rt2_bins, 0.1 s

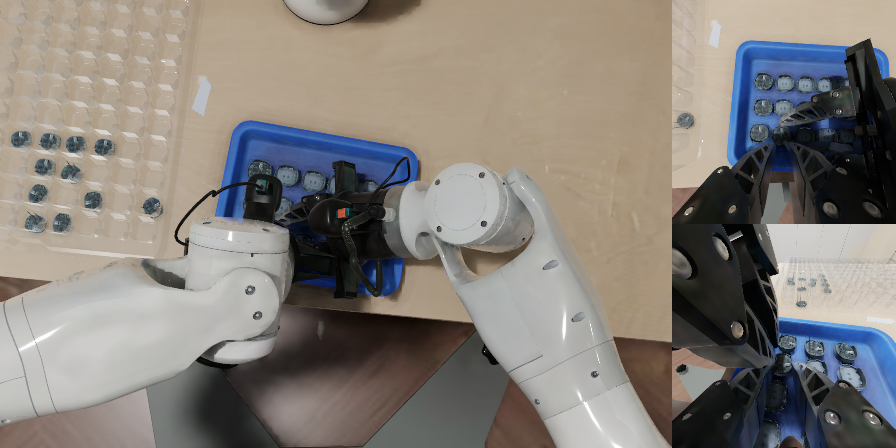R 432 68 16, -5 79 -61, 100 6 0, 25. L 417 78 45, 27 -4 -96, -8 -100 2, 14. Camera 296 19 869, 18 -1 -98, 5 -100 2

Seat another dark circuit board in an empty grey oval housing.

0 128 128 128 128 128 128 142 131 134 130 128 128 128 209
